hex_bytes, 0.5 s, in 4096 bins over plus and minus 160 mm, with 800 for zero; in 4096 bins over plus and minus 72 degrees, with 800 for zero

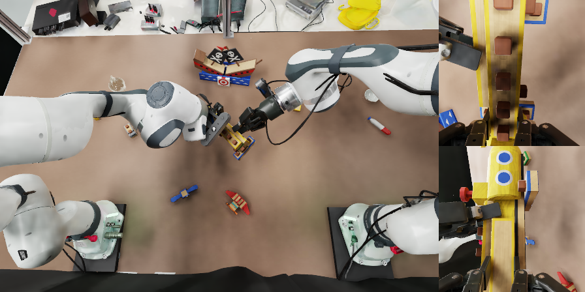R 40 723 301, -81 46 -38, 49 87 0, 31. L -38 746 335, 34 92 19, -63 37 -68, 32. Camera 946, -4 95 32, 100 4 0

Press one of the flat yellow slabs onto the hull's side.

8857FF71D7FF830802FFE7FA9028367D67FF82BFF7
